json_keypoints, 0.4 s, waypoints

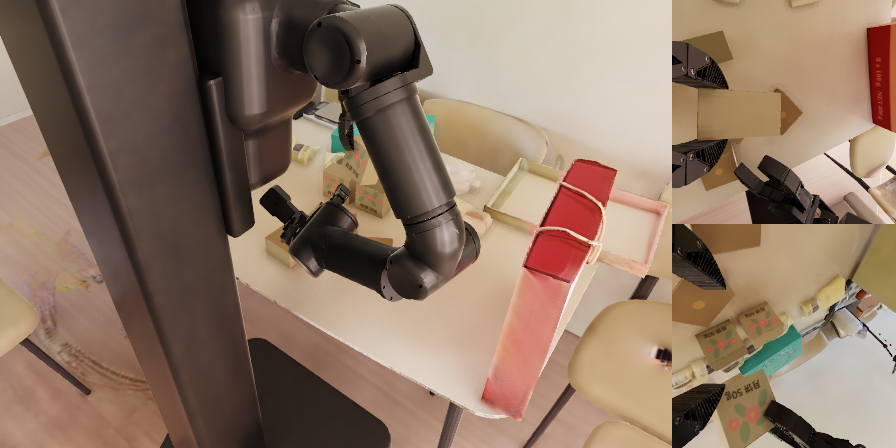R 239 19 149, 85 44 -29, 49 -45 75, 99. L 376 30 234, -42 -36 -84, -90 32 31, 51. Camera -519 -587 905, 61 47 -65, 61 -79 0
{"right": {"points": [136.4, -33.5, 184.0, 209.6, 46.0, 104.7, 267.6, -7.9, 194.1]}, "left": {"points": [426.3, 72.3, 334.6, 344.8, 40.9, 245.1, 408.1, 18.1, 223.3]}}

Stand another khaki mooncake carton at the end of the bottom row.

{"right": {"points": [148.8, -38.9, 181.9, 208.7, 45.0, 96.3, 280.4, -24.0, 161.8]}, "left": {"points": [465.1, 24.9, 355.2, 400.6, -30.2, 263.7, 466.4, -39.6, 248.4]}}
